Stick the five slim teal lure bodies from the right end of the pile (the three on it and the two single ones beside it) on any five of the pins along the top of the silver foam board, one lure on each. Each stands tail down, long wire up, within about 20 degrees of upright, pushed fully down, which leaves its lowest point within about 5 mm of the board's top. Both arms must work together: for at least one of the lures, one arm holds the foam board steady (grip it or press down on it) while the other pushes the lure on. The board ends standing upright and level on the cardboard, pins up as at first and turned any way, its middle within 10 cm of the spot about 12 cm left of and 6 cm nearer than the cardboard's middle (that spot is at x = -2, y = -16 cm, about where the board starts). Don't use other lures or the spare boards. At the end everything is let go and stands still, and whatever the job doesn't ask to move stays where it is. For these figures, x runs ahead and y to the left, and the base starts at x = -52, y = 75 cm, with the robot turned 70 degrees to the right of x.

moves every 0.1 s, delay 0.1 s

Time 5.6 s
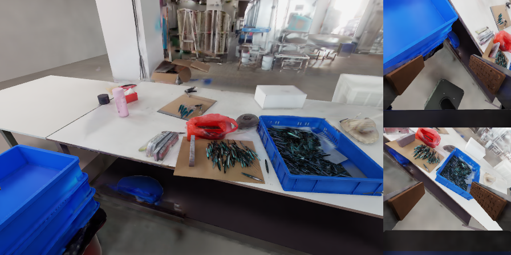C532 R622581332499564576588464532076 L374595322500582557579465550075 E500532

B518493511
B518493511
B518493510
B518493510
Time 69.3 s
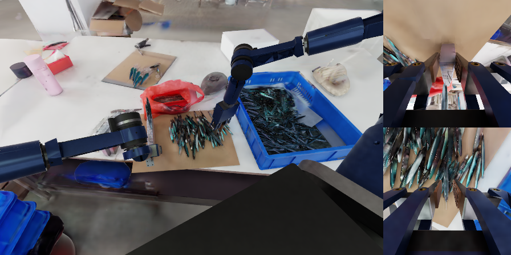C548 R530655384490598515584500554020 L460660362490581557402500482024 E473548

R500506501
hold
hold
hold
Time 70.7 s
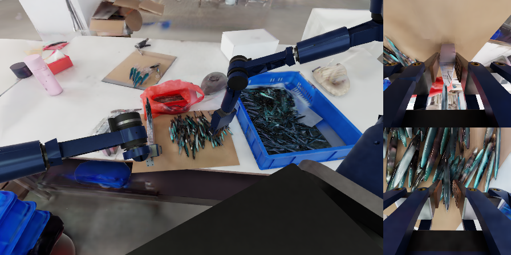C548 R529665385491598515584500554020 L460660362490581557402500482024 E473548

R500503500
hold
hold
hold
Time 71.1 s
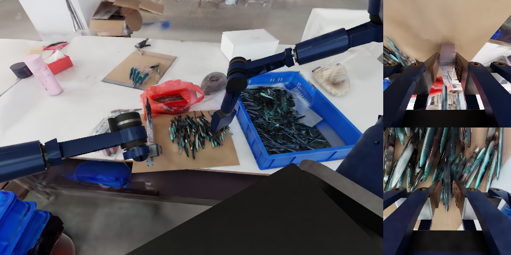C548 R529665385491598515584500554020 L460660362490581557402500482024 E473548

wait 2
R500501500
R500501500500500500480
R500501501500500500480
R500500500500500500490
R500500500500500500490
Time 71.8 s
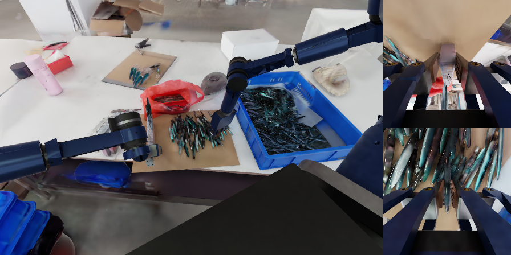C548 R529666385491598515585500553011 L460660362490581557402500482024 E473548

R500501500500500500490
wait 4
R500494500
R500488500
R499477500501498500490
R497467501502497499490
R491467502507490497490
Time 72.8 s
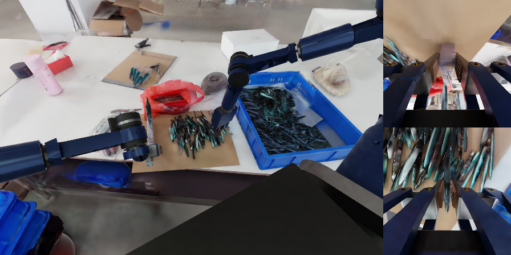C548 R529659384491598516584499555011 L460660362490581557402500482024 E473548

R485470501511481495490
R480479499516473492490
R476487499519468490490
R473490496521464487490
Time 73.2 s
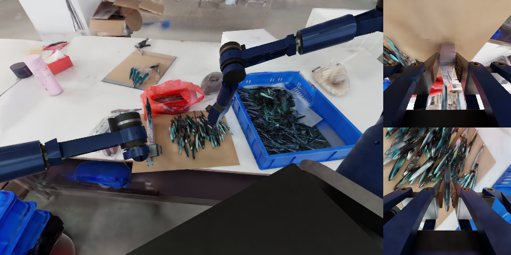C548 R523648385494594532561478576011 L460660362490581557402500482024 E473548

R470490496522461486490
R469491495522460485490
R470491496523461485490
R470491495523462485490
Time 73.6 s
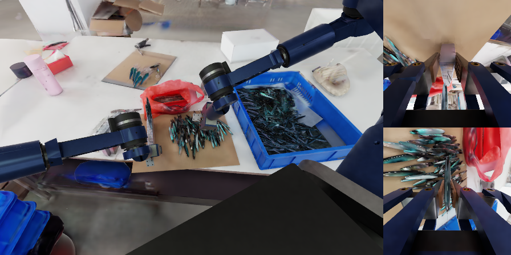C548 R511642385487580558502441581011 L460660362490581557402500482024 E473548

R470491495523462484490
R471491495524463484490
R472491496524464484490
R473493495525465484490
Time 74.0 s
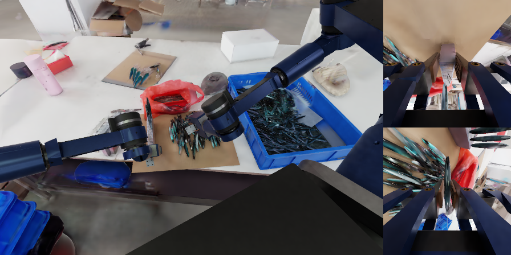C548 R497638384466561572446425539011 L460660362490581557402500482024 E473548

R474493496526466485490
R475494495527467485490
R474491497529467487490
R474491497530468488490
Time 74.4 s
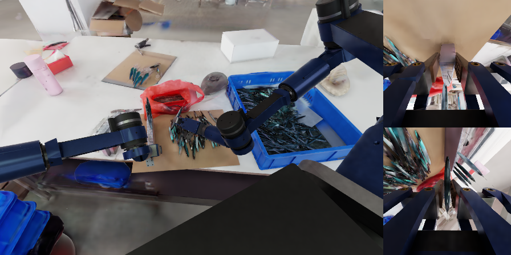C548 R484633382440542568426439472011 L460660362490581557402500482024 E473548

R475492497532470489490
R477494497530473491490
R477494497528475493490
R477499499524482495490
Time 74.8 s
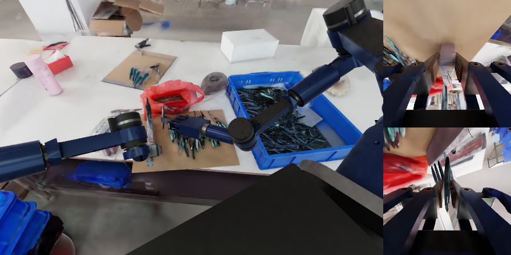C548 R472629379417525551444476421011 L460660362490581557402500482024 E473548

R478503499520488496490
R480508499511495498490
R483512500504500499490
R488509498501501499490
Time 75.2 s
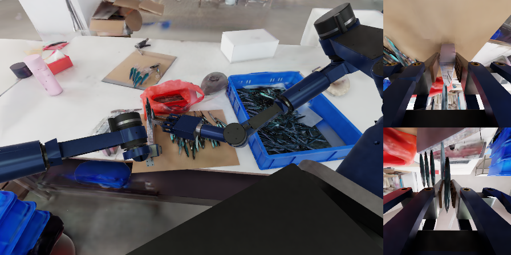C548 R464631380412518544456500410011 L460660362490581557402500482024 E473548

R492505499500502500490
R496503500
R499501499
hold
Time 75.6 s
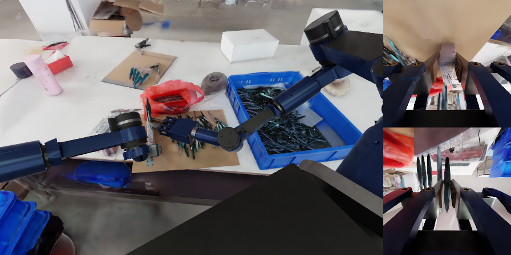C548 R461634379413518546454501411011 L460660362490581557402500482024 E473548

hold
R498501500
R497503500
R495505500500502500490
R493507500500503500490
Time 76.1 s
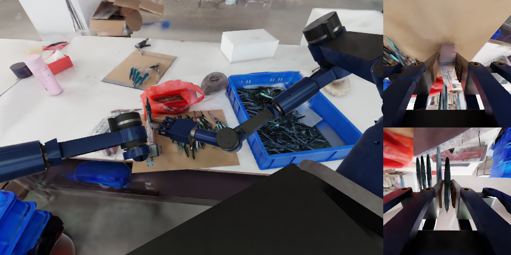C548 R460635380413518546453501412011 L460660362490581557402500482024 E473548

R494506498
R497505499
R499506500
R500506499
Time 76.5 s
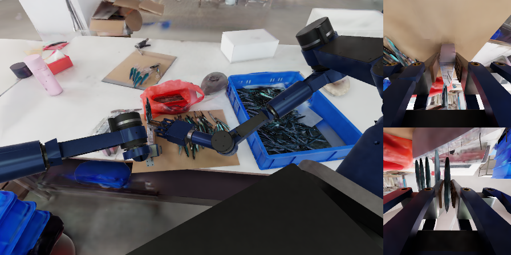C548 R458637380414518548451501413011 L460660362490581557402500482024 E473548

R500505499
R500504500
hold
hold
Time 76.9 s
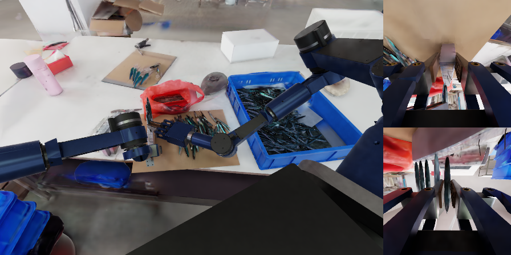C548 R458639380414518548451501413011 L460660362490581557401500483024 E473548

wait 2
R500502500
R500503500
R500505500
R500508500
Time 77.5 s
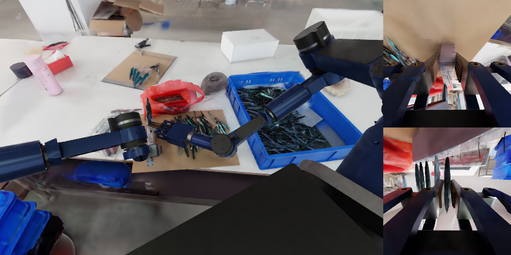C548 R458640380414518548451501413011 L460660362490581557402500483024 E473548

R500507500
R500504500
R500502500
hold
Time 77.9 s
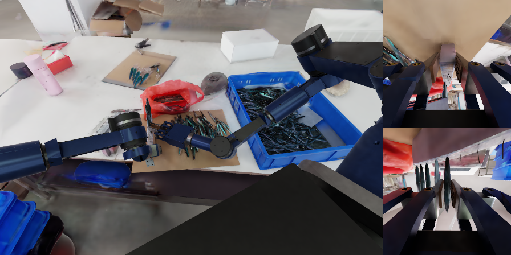C548 R458641380414517548452501413011 L460660362490581557402500482024 E473548

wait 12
R500500500
R500500500500501500514 L499500500500500500516
R500500499500501500509 L500500500500500500516
R501501500500500500507 L500500500500500500512
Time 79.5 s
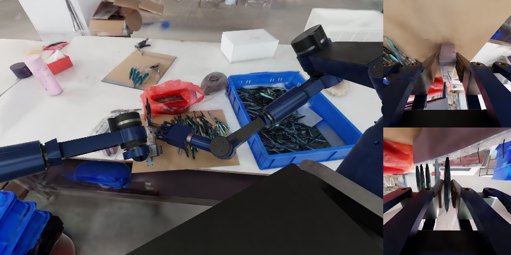C548 R458641380414517549451501413016 L460660362490581557402500482032 E473548

hold
hold
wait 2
R503499498
R507498496
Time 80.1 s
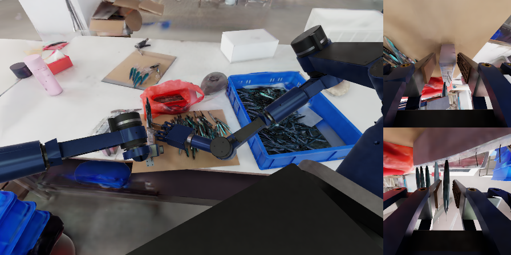C548 R458642379414518548451501413019 L460660362490581557402500482039 E473548

R516497491
R524495487
R530493484 L500497499
R534491483 L501495497
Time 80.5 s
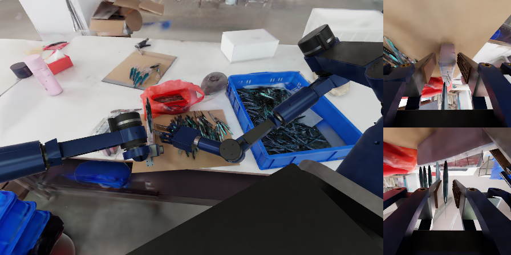C548 R466640375414517548451501413019 L460660361490581557402500483039 E473548

R534490482 L501491493
R533490484 L502485490
R523493488 L503478486
R514497494 L503473483
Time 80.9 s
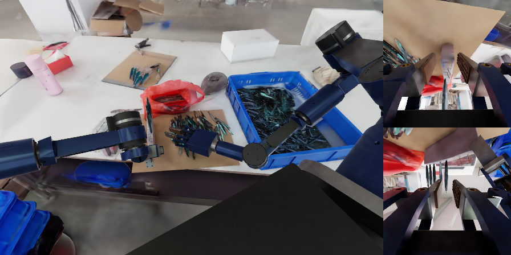C548 R479635367414517548451501413019 L461655357490582557402500483039 E473548

R506498496 L503472483
R502500499 L504473483
L503481489
L501489494
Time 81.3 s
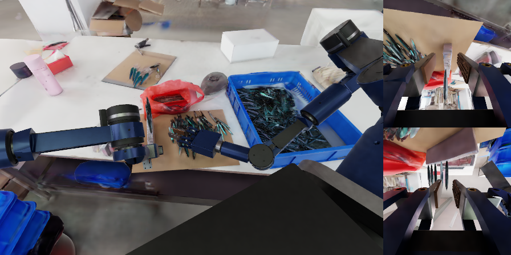C548 R482634366414518548451501413019 L462644350490582557402500483039 E473548

L500495497
hold
hold
hold
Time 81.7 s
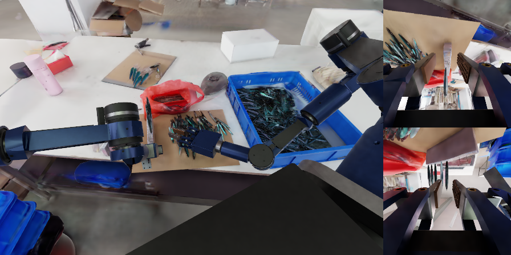C548 R482634366414518548451501413019 L462642349490582557402500483039 E473548

hold
hold
hold
hold
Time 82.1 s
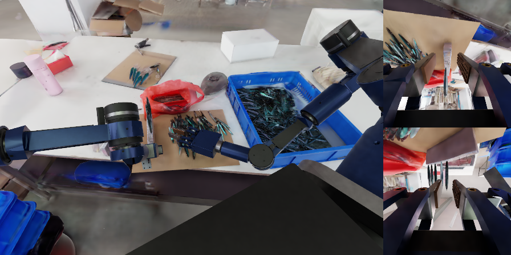C548 R482634366414518548451501413019 L462642349490582557402500483039 E473548

hold
hold
hold
hold
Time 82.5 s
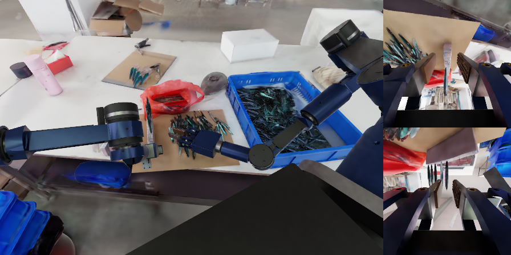C548 R482634366414518548451501413019 L462642349490582557402500483039 E473548

hold
hold
hold
hold
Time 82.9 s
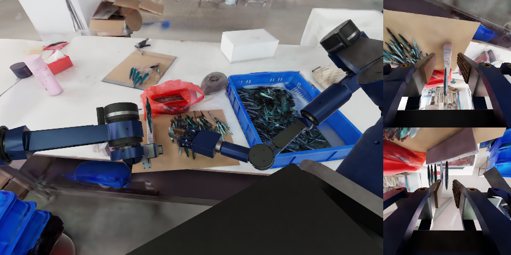C548 R482634366414518548451501413019 L462642349490582557402500483039 E473548

done
